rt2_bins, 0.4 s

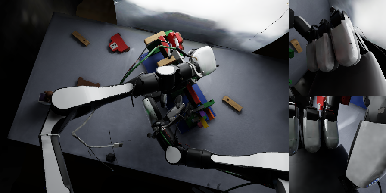R 418 9 133, 65 -32 -69, -40 -92 5, 45, tips 43 108 72, 47 37 78, 26 78 11, 41 75 -2, 54 74 -18. L 538 -44 123, -12 -14 -98, 64 -77 3, 18, tips 40 -93 74, 40 -48 76, 23 -72 15, 36 -75 1, 52 -72 -12. Camera 174 47 985, 24 6 -97, 25 -97 0

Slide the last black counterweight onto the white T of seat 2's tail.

0 123 135 137 128 128 128 119 128 128 128 128 128 128 128 128 128 128 128 128 128 128 128 129 132 169 128 128 129 187 128 128 128 128 128 128 128 128 128 128 128 128 128 128 128
